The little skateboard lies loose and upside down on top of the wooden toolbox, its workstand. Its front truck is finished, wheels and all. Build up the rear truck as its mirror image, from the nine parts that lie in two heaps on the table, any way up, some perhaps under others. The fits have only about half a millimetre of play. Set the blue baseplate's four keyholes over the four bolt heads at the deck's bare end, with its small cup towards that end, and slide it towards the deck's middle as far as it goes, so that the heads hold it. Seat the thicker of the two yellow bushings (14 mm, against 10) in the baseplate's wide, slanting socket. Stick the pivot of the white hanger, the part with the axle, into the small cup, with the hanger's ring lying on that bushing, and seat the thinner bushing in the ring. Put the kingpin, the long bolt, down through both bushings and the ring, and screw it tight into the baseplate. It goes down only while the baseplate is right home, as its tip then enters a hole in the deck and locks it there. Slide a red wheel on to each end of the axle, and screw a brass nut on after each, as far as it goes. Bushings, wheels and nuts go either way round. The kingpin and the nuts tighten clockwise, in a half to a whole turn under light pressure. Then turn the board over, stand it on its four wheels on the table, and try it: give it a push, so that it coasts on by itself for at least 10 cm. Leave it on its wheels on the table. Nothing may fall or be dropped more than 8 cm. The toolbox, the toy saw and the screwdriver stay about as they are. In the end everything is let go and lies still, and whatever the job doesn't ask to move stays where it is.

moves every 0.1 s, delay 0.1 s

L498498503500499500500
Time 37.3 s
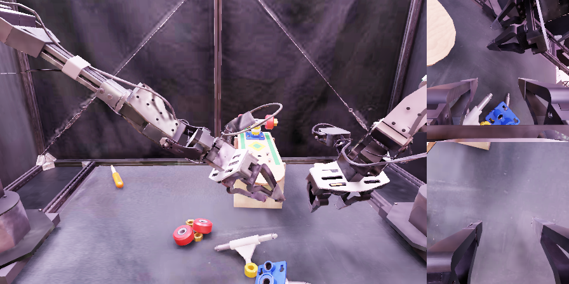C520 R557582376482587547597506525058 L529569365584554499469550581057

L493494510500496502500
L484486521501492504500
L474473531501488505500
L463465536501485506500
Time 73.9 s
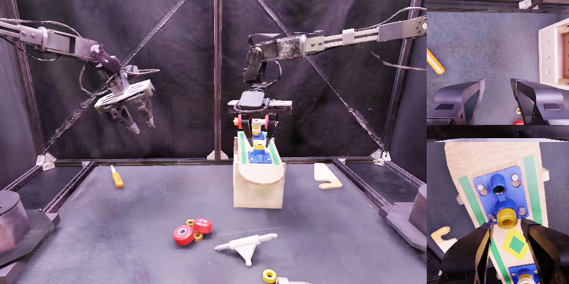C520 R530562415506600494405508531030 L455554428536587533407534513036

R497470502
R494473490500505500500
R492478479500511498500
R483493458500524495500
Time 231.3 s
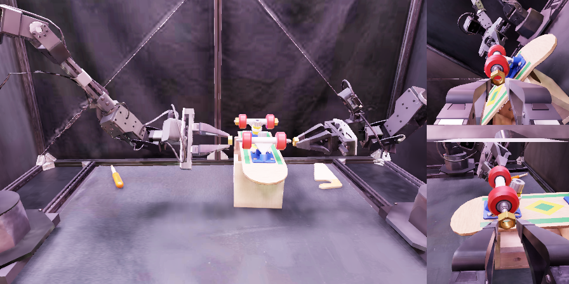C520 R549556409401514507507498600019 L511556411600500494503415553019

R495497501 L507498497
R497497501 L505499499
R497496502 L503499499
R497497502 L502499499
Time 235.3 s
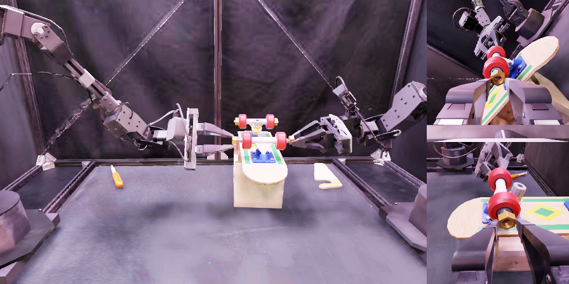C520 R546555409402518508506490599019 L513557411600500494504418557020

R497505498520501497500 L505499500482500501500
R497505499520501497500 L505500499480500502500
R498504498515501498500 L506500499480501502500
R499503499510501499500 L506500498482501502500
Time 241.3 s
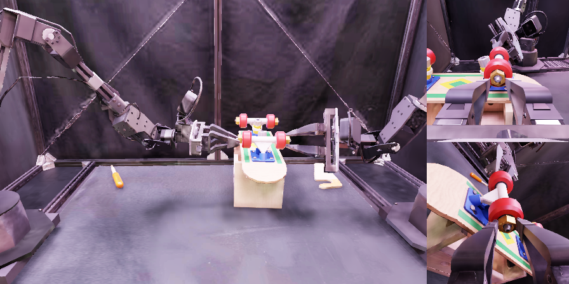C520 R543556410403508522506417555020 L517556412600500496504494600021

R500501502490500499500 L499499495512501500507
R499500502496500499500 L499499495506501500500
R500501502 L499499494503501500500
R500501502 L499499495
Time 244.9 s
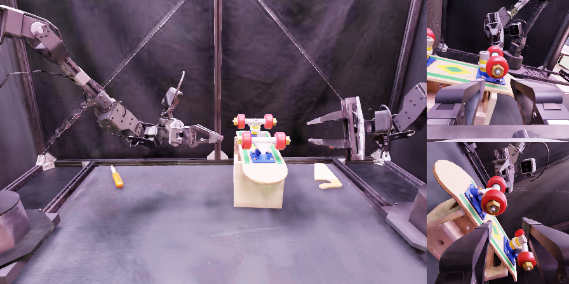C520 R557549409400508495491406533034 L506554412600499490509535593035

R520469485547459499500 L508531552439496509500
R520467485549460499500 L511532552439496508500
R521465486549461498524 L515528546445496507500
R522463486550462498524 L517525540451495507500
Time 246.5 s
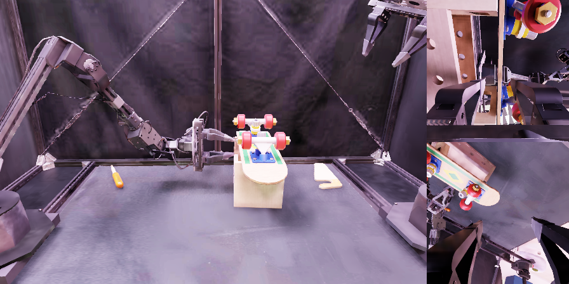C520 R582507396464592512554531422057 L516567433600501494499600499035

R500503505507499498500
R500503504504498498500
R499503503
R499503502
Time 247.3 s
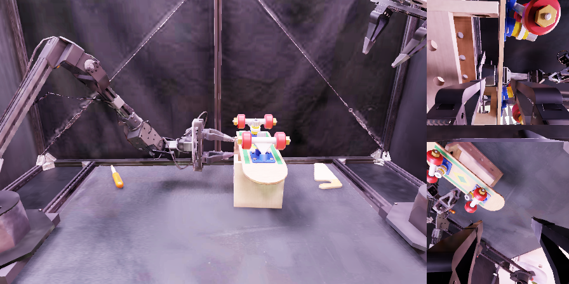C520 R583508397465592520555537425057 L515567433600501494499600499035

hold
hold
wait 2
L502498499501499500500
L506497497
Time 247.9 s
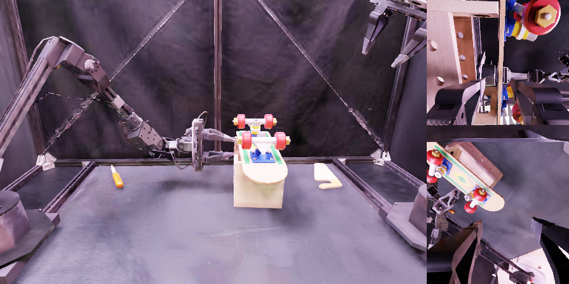C520 R582508397465592520556538426057 L515567433600501495499600499035

L512497495501498500500
L518496492
L520495493501499500500
L520496495
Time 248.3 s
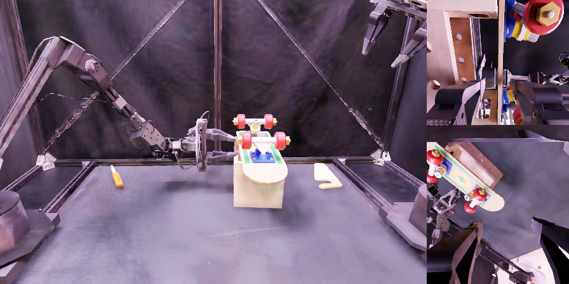C520 R582508397465592520556538426057 L519567433600501497499600500035

L515499498
L511500499
L507501500
L504501499
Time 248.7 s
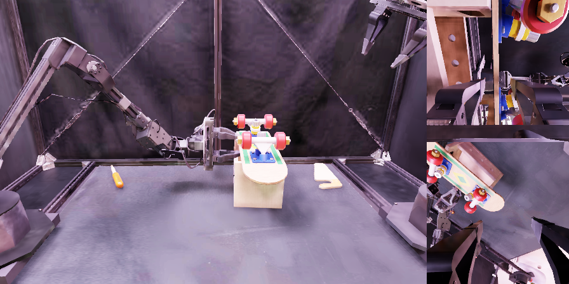C520 R582508397465592520556537426057 L523566432600501497499600502035

L503502499
L502501499
L502501499
L502501499
L502502499499500500466
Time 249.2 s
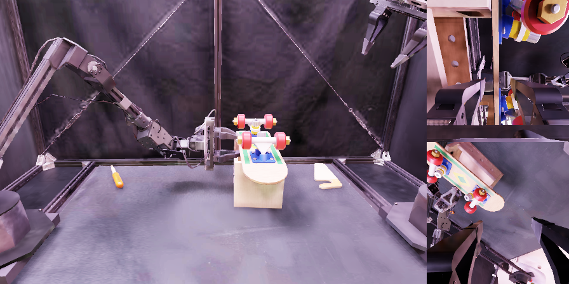C520 R582508397465592520556537426057 L524566432600502497499600501035

L501501499499500500466
L500500499499500500480
L500500499500500500494
L500499500500500500494
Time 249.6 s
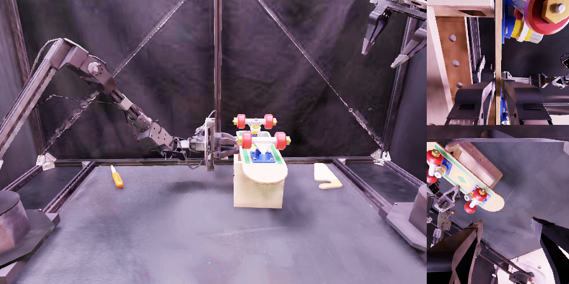C520 R582508397465592520556537426057 L524566432600502497498600501007

L500499500500500500494
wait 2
L500498500
L500497500
L500494500
L500490500
L500484499
L500480499
L499479499
L499478499
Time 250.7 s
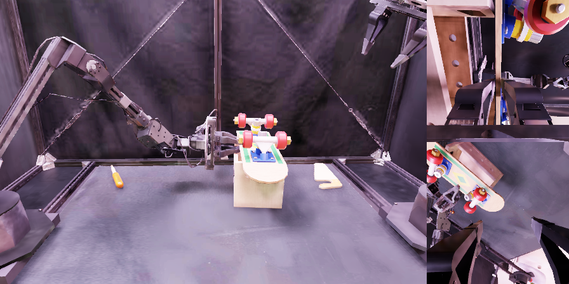C520 R582508397465592520556537426057 L524566432600504498496600500007

L499479499501500497494
L499479499501500497494
L499479499501500496494
L499480498501500496494
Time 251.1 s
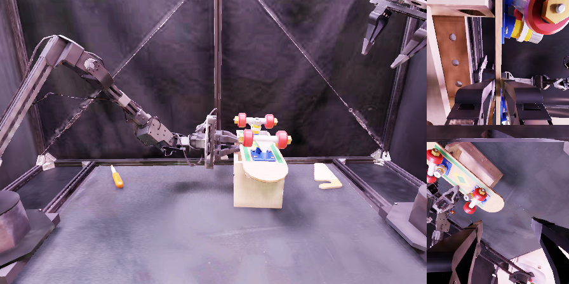C520 R582508397465592520556537426057 L524565432600505498495600499007

L499480499501500496494
L499480499501500496494
L500482500501500496494
L500485500502500497494
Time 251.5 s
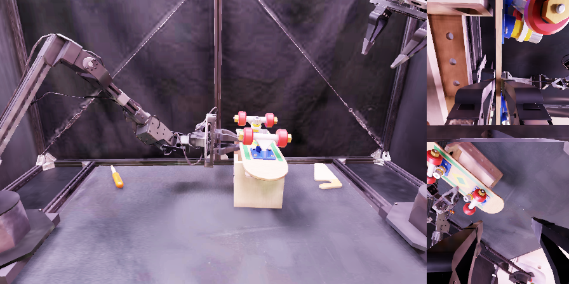C520 R582508397465592520556537426057 L524563432600504498496600499007

L500492501
L500498501
hold
hold
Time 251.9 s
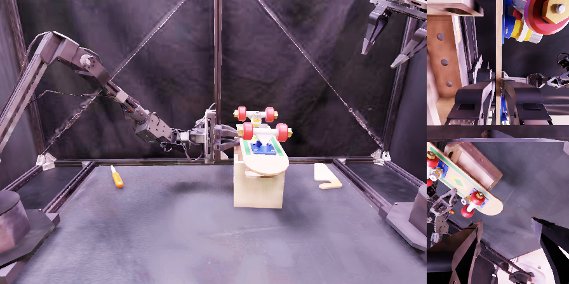C520 R582508397466592520556537426057 L524560432600502498498600500007

hold
L497493499499500501494
L495486497498500502494
L487471491492500507494
L480461485486499513494
L474456481482498518494
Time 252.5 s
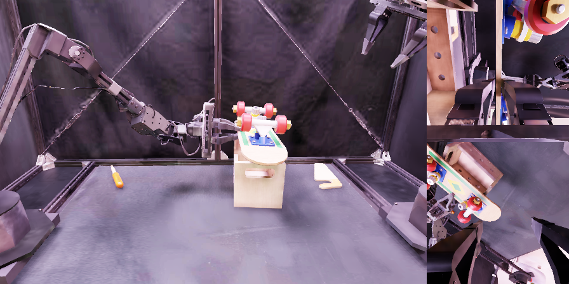C520 R582508397466592520556537426057 L522554429600507497493599492007

L471457480480498522494
L472465478479498523494
L473472478481499523494
L473480478480499524494
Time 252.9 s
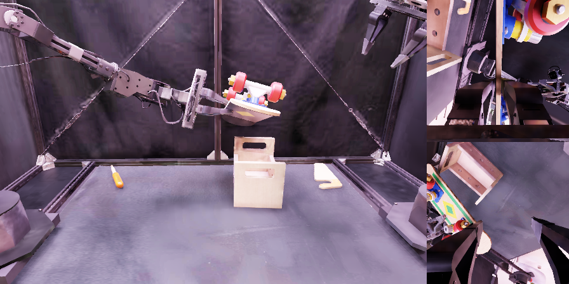C520 R582508397466592520556537426057 L513536421596528494472588463007

L473483477480499526494
L472485477478498527494
L472487476476498528494
L472496476474498529494
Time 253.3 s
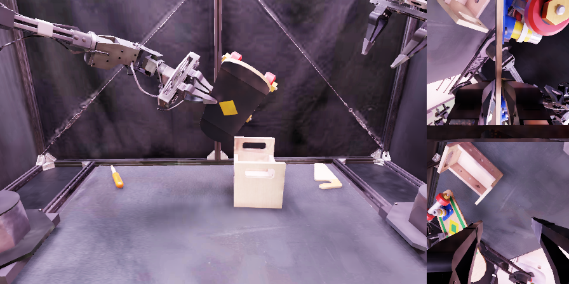C520 R582508397466592520556537426057 L502530410584551481450559436007

L473503475473498530494
L475513474471498530494
L477518474470497530494
L478527473469497530494
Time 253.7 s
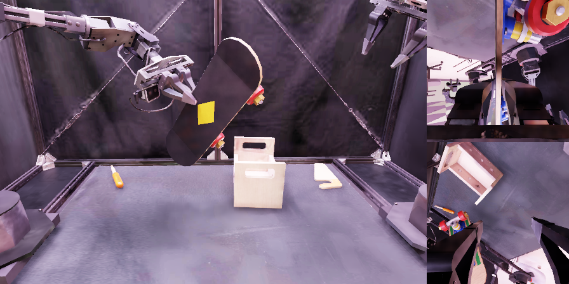C520 R582508397466592520556537426057 L491530398563566459438511422007

L480536472468497531494
L482546471467497532494
L481553469465496533494
L482557468465496533494
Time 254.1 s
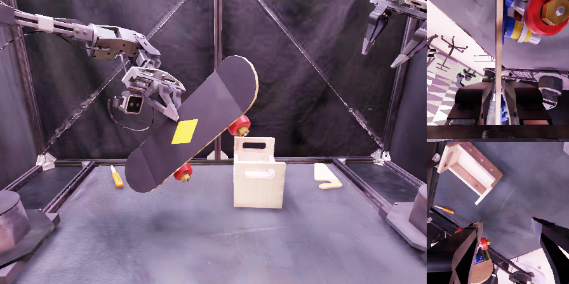C520 R582508397466592520556537426057 L482539386542564436445462426007

L482559467464496533494
L482561467463496534494
L482561467463496534494
L483558469466496533494
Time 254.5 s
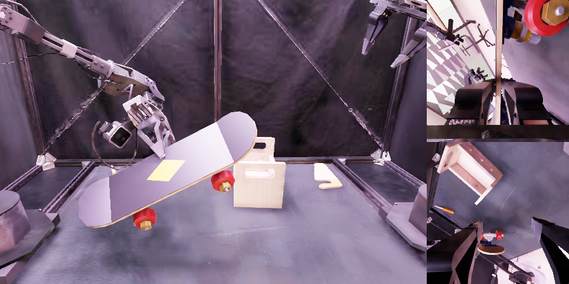C520 R582508397466592520556537426057 L475556374526544414468420449007

L484555471468497531494
L488547478474497525494
L490541484480498520494
L493533490488498514494
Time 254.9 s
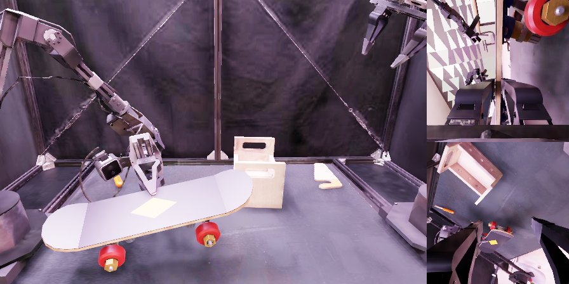C520 R582508397466592520556537426057 L470570365519521404492403477007

L495529494493499509494
L495526495495500507494
L495525496496499507494
L495522497496499506494
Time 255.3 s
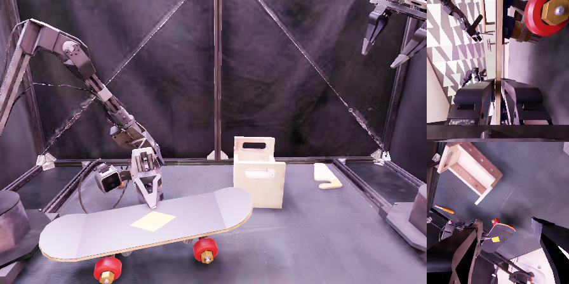C520 R582508397466592520556537426057 L470576364519516403497402483007

L495519496496500506494
L495516496496500506494
L495514497497500506494
L495513497497500506494
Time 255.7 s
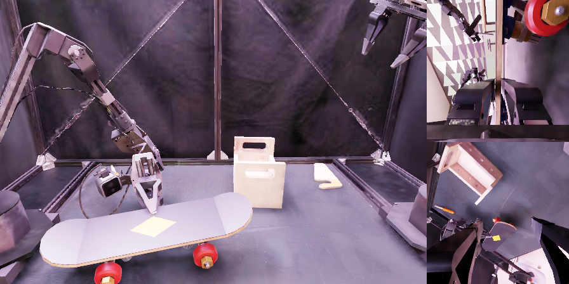C520 R582508397466592520556537426057 L470579364519516403497401483007

L495512497497500506494
L495512497497500506494
L496510498498500505494
L496506498498500504494
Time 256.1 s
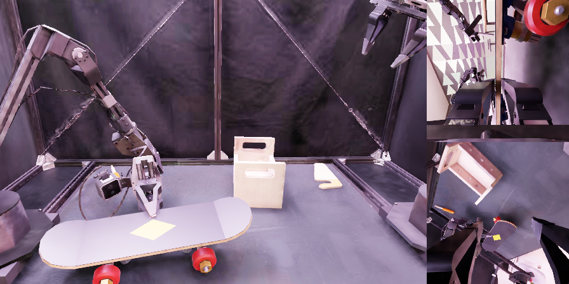C520 R582508397466592520556537426057 L470580363519515403499401485007

L497505499
L498503499
L498502499
L498502499
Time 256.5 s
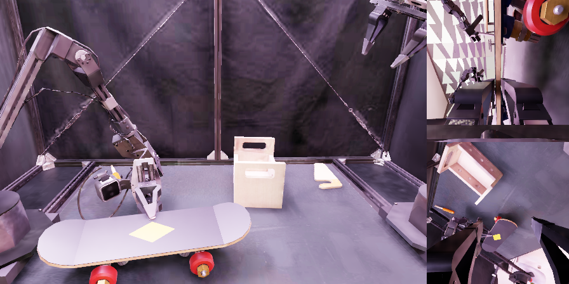C520 R582508397466592520556537426057 L469581363519513403501401487007

L499502499
hold
hold
L499501500501500500539
L499501500501500500539
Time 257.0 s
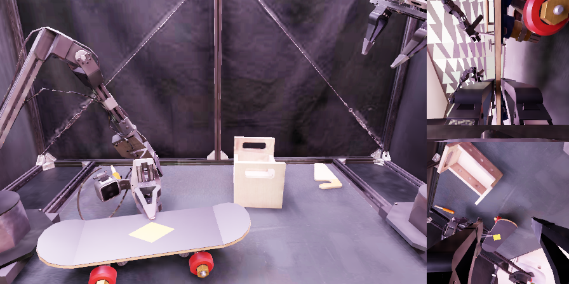C520 R582508397466592520556537426057 L469582363519514403502401486011

L500500500500500500530
L500499500500500500510
hold
hold
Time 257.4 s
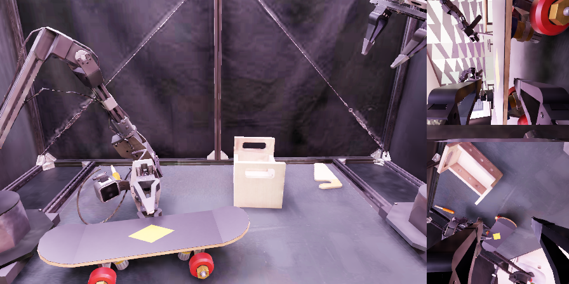C520 R582508397465592520556537426057 L469582363519514403502401486045

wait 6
L501498504
L499498508
L498496518
L497495528
L489491529501507492500
L481488524503514486500
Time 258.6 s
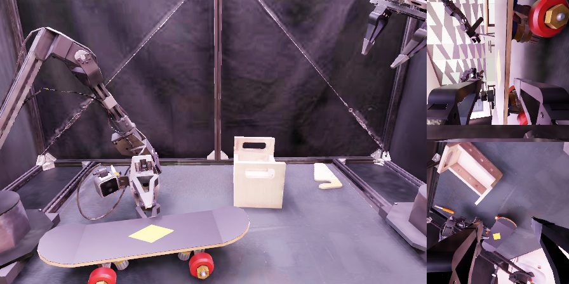C520 R582508397465592520556537426057 L467580367517514402501401486045

L466484506504527476500
L454481493506537468500
L447480482507543463500
L444482475507546463500
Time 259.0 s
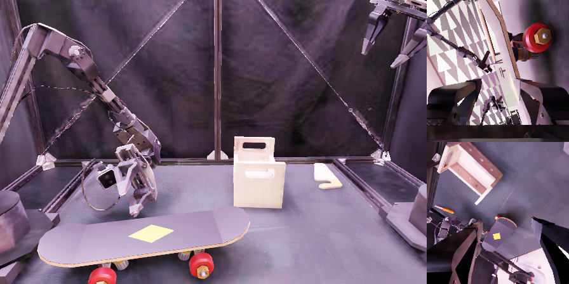C520 R582508397465592520556537426057 L454575368489518402465407487045

L447487474507547463460
L450491474508547463460
L456496477508546462469
L461500479508546461489
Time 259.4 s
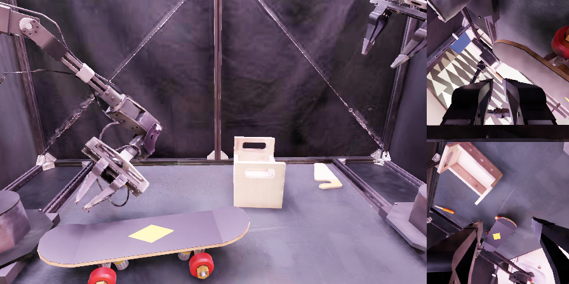C520 R582508397465592520556537426057 L439570359455538420428431507012

L467505482507546461500
L473509485507546461500
L478515488507546461500
L480518490507546461500
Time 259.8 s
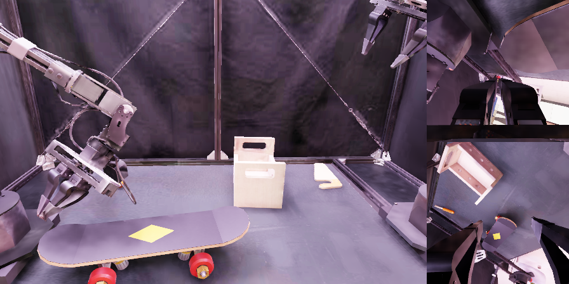C520 R582508397465592520556537426057 L425570349446574460420471553000

L484524493507546461500
L487527495507546461500
L491529497506542465500
L494529499505537469500
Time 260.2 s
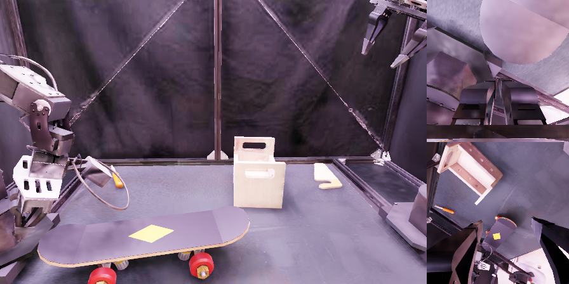C520 R582508397465592520556537426057 L417577346474596492452495588000

L499523500504526478500
L501517500503517486500
L503510501502508494500
L504504500501503497500
